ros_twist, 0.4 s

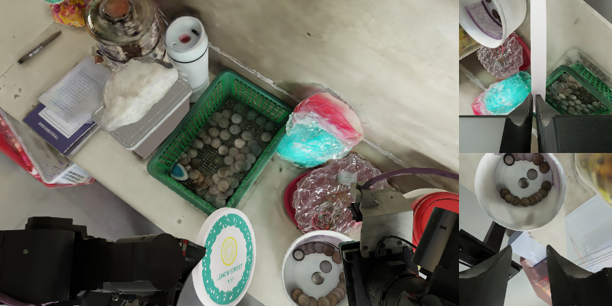R 255 -178 237, 23 17 -96, 68 -73 3, 37. L 157 43 204, 22 -51 -83, -36 75 -55, 2. Camera 169 -12 795, 24 18 -95, 57 -82 -1

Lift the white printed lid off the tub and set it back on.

right_twist: {linear: {x: 0.000, y: 0.000, z: 0.003}, angular: {x: -0.01, y: 0.00, z: 0.00}}
right_gripper: {position: 0.038}
left_twist: {linear: {x: 0.012, y: -0.026, z: 0.042}, angular: {x: -0.45, y: -0.21, z: -0.01}}
left_gripper: {position: 0.000}
